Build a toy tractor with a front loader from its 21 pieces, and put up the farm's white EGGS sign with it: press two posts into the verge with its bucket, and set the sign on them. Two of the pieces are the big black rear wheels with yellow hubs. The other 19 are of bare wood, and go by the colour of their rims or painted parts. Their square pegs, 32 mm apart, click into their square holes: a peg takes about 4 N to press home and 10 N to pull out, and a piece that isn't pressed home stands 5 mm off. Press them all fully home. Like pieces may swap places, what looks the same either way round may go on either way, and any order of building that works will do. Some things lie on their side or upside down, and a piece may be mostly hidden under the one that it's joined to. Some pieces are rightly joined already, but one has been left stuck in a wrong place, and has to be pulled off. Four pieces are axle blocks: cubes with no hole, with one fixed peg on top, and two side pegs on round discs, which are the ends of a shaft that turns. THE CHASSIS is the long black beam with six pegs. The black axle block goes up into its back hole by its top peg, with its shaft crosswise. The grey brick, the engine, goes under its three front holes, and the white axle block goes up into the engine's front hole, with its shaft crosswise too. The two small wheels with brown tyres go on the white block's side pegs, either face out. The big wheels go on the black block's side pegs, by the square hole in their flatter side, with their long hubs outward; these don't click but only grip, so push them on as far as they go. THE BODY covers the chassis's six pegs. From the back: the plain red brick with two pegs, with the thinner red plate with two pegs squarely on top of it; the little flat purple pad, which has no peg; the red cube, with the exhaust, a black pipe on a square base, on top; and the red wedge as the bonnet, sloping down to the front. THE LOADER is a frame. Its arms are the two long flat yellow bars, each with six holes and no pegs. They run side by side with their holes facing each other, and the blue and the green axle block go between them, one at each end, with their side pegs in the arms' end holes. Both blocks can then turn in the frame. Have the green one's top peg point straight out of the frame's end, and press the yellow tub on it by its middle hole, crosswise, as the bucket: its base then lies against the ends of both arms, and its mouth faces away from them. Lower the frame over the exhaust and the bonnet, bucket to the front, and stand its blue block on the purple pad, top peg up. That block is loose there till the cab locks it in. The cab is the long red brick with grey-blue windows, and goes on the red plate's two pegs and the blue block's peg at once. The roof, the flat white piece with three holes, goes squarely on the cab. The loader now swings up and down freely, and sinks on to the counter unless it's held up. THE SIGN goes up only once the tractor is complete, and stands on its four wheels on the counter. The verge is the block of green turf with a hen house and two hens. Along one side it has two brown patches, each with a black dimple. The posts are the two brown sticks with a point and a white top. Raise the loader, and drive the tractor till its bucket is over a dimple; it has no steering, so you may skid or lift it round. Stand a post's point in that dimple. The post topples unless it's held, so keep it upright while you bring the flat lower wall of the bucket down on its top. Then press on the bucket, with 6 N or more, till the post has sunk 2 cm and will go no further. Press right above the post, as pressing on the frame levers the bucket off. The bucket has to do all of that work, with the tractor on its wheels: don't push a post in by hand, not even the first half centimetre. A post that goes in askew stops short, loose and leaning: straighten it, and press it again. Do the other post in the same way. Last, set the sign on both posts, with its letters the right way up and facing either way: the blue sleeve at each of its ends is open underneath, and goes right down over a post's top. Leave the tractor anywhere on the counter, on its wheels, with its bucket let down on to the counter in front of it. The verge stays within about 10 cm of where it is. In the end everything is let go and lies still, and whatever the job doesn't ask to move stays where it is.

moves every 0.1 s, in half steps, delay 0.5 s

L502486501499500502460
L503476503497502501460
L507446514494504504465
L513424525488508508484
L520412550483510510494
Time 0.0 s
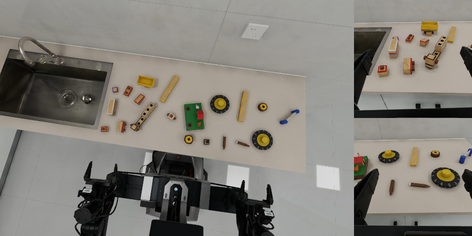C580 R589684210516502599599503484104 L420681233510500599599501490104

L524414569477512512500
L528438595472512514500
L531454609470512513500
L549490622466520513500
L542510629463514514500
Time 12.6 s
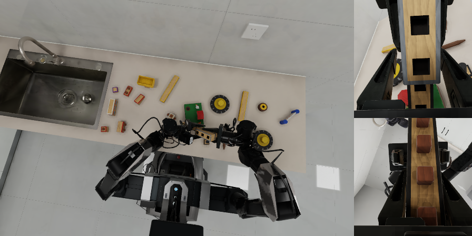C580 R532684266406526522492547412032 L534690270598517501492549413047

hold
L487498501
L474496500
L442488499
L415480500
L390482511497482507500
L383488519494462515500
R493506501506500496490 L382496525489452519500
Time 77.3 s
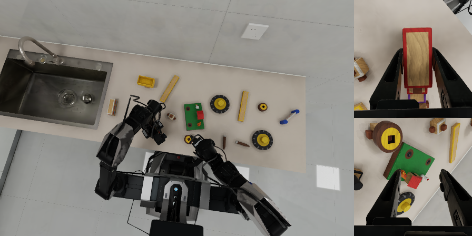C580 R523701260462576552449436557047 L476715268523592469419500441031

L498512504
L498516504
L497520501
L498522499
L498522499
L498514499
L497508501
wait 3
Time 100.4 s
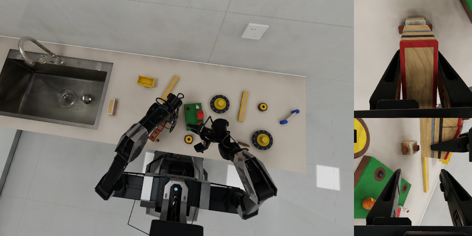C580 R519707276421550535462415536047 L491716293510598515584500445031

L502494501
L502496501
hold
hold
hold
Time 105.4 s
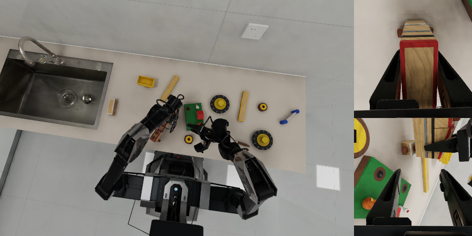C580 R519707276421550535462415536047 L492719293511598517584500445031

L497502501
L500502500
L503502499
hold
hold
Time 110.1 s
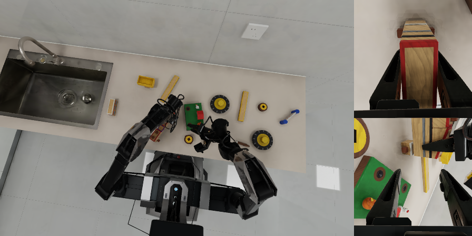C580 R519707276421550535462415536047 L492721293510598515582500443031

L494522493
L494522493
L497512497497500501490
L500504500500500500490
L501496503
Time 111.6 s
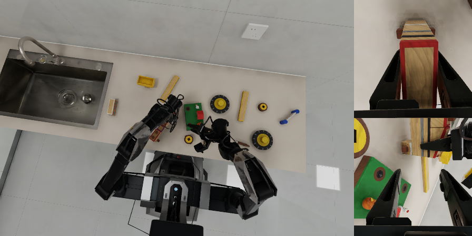C580 R519707276421550535462415536048 L491721293510598514582500443031

L499500497503500497490
L498500495508500492490
L492500488516500487490
L489502484522500484490
L487502484519500486490
L489504486512500492490
L496502494506500496490
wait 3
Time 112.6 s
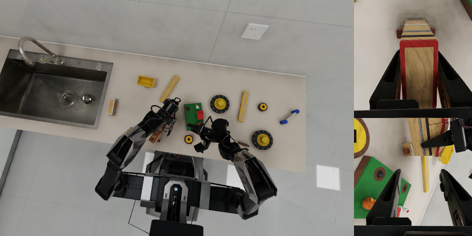C580 R519707276421550535462415536048 L490722291520594527583499444031

L502500501503500499517
L502500501503500499517
L500500500500500500515
L498504499
L499508497
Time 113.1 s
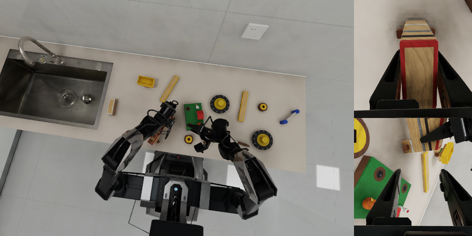C580 R519707276421550535462415536048 L489722291521593529583499444031

L500506500
hold
L498504499
hold
hold
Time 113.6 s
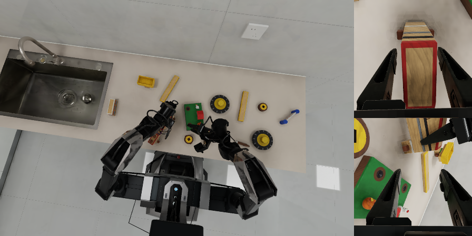C580 R519707276421550535462415536048 L490721291522593531583499444047

hold
L499488497
L498476495
L493442491
L492412488
L490404498507496494500
L486416507510494491500
L458440536514488489500
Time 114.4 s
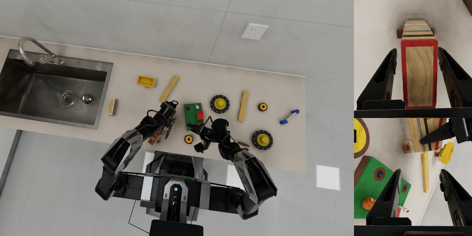C580 R519707276421550535462415536048 L489721290521593529583499444047

L434454567516482487500
L413470595519478486500
L410484602519480486500
L408496606518482488500
L409502609519480491500
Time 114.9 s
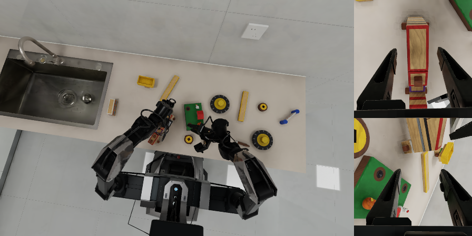C580 R519707276421550535462415536048 L486703291524591535584498446047

L411516609518480493500
L414520611518482493500
L417528610518482493500
L422534610520482494500
L438542591517486496500
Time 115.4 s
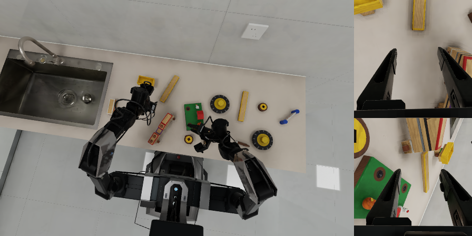C580 R519707276421550535462415536048 L465699315526581553591497459047

L454544576516488498500
L475536548512492498500
L490530528506494501500
L497514512
L499502506
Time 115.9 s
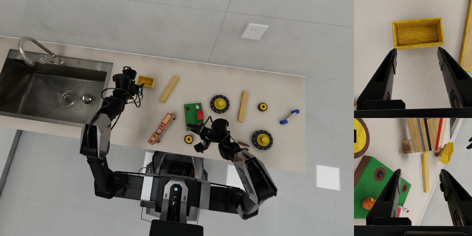C580 R519707276421550535462415536048 L447705341521569569596498472047

L501496503
L501496503
hold
hold
hold
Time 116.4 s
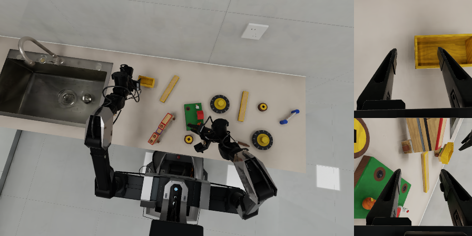C580 R519707276421550535462415536048 L444711348519566573597499476047

hold
L503516508501500498481
L506534516501498498481
L507554523498498499489
L509560526
L506546522
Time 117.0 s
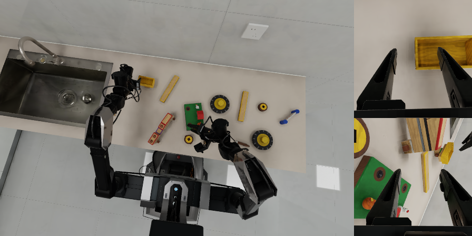C580 R519707276421550535462415536048 L444711348519565574597499476047

L504532517
L502514510
L500502504
hold
hold
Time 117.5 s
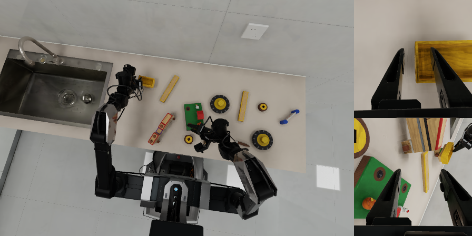C580 R519707276421550535462415536048 L445721353518565573597499477029

L500498500502500501471
L500498500500500500471
L502496501500500500485
hold
hold
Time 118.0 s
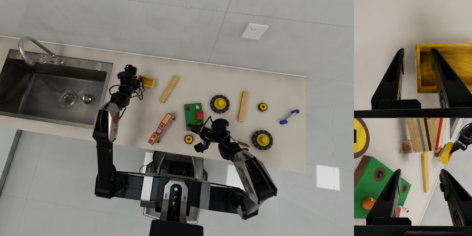C580 R519707276421550535462415536048 L445723354518565574597499477029

hold
hold
hold
hold
hold
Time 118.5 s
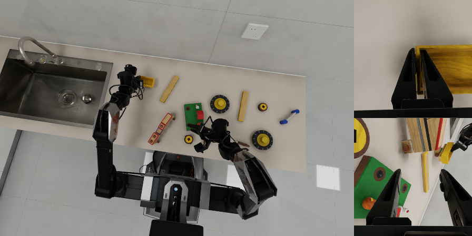C580 R519707276421550535462415536048 L445723355518565574597499477004

L501488498
L500474500
L502448496497500497497
L503422497494500493497
L516410468485498485497
L528414440475498476497
L540430413470498478497
L544442404469496480497
R495494498506496501500 L548452394468496484497
R490488493512490503500 L548462390467496486497
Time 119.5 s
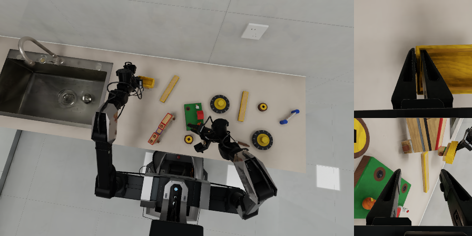C580 R519707276421550535462415536048 L447714350520571567597492479004

R481474488528478506500 L548466390468494488497
R474466484542468508500 L549466388467494490497
R467460477555460509500 L551466387468494493497
R462456472565456511500 L551468389470492494497
R459458473567456512500 L549470388469492495497
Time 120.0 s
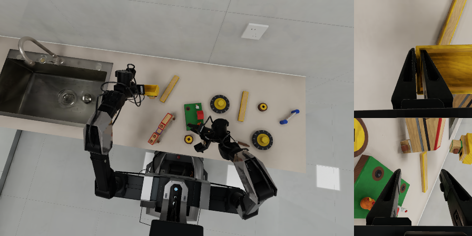C580 R518706277419548535462413531048 L457703325531584544595470490004

R458466475567458512500 L550472386471494496497
R460478482557466510500 L544474404477494499497
R461486490548474510500 L538474418480496500497
R467492496534482508500 L525480448487498499497
R474500500522488505500 L516484468494500499497
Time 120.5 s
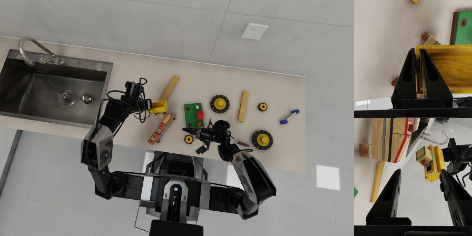C580 R510694272406524522469410469048 L469697297533592521593464508004

R485502500510494502500 L508490486
R494502499 L503492497
L501494503
L500496504
L500496504
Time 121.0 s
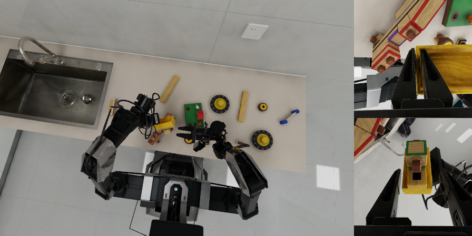C580 R502690269401512509485427433048 L477693279532594506593467518004

L500496504
L498496504
L498496504
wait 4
R480502500
R461504498
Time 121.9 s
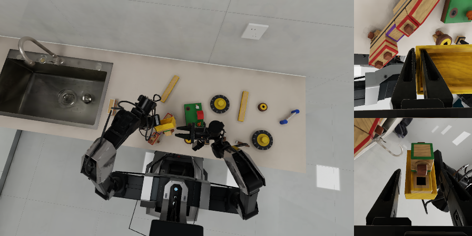C580 R502690269401511508486428432048 L477692278532594506593467518004

R444506499
R436508501
R449508502
R465508500
R484504502
R497502503
hold
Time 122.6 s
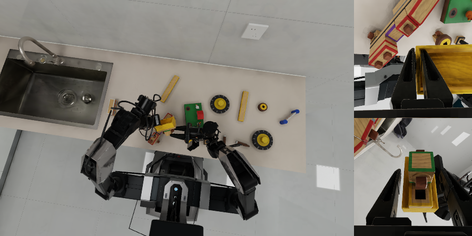C580 R492691269401511508487428431048 L477692278533594506593467518004

hold
hold
hold
R501502503497500501460
R499500502499500502460
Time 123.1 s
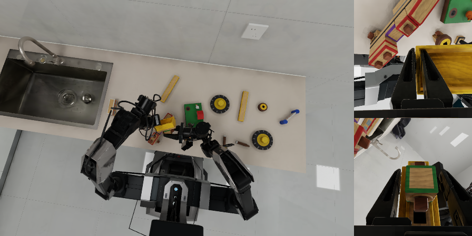C580 R488691269401510507488429431048 L477692278533594506593467518004

R500500500500500500466
R500500500500500500470
R500498500502500501470
R500498500502500501470
hold
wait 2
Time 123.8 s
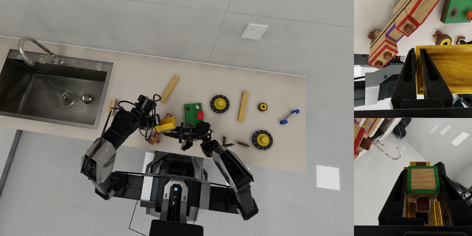C580 R488692269401511507487428432031 L477692278532594506593467518004

hold
L500502500501500498517
L500502500500500500517
L500500500500498500513
hold
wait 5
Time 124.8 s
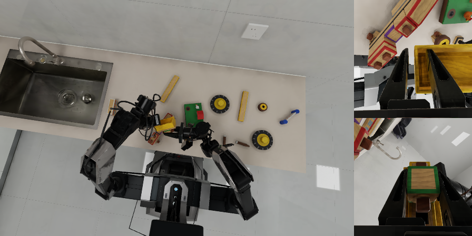C580 R488692269401511507487428432031 L478691279533594507592466518019

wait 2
R508502497497504497490 L496486498
R515504496493508495490 L492474499
R534508491487520485490 L483444499
R549508487483530479490 L474422500
R565506480480538472490 L478436516511512500500
R573506477478544464490 L486462533518522504500
R577506473480546456490 L496512559522528510500
R578502471481544453490 L503548582524532515500
R573500468486538452490 L511578594521532516500
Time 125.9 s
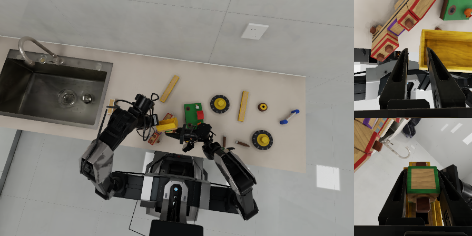C580 R493695269404521519472425440031 L474683277532595505593468519019

R569500471488536451490 L514592598521532516500
R555496478492528459490 L515602596520530515500
R544494484495520467490 L514604593519528517500
R531496489498512480490 L514608589517528516500
R518496493498506488490 L516612583517528516500
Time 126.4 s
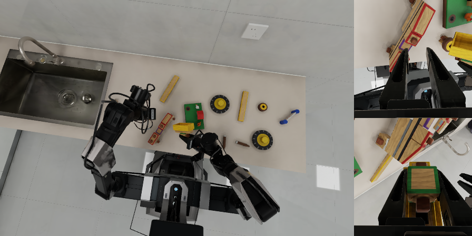C580 R513701264435560546425439474031 L474685292528595516596474488019

R508496497500504496490 L512602567513524515500
R501494498 L511590550510520513500
R498494499 L506562531507514509500
R498494499 L505540519507508505500
R500496500 L501520507
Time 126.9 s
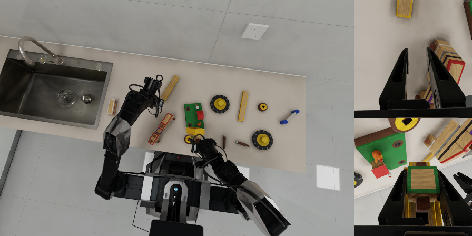C580 R524702261462577551409460491031 L478709314520594527591492460019

R498496499 L499506502
R500496500
L501494503
L501494503
hold
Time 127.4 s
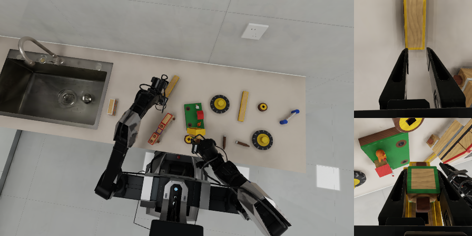C580 R524702260462577552408461492031 L479724321517594530587500450019

hold
hold
hold
L500500500499500502536
L500500500499500502536
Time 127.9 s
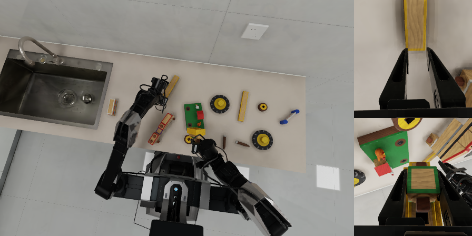C580 R524701260462577552408461491031 L479724322517594530587501450019

L499502502500500500523
L499508497498500499505
L499504497
hold
hold
L503516503
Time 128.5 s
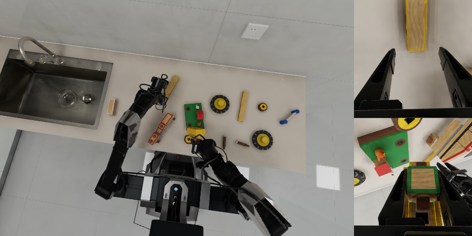C580 R524701260462577552408461491031 L479722322516594531587501450055

L504534506
L504554506
L502566505
L503554503
L501538503
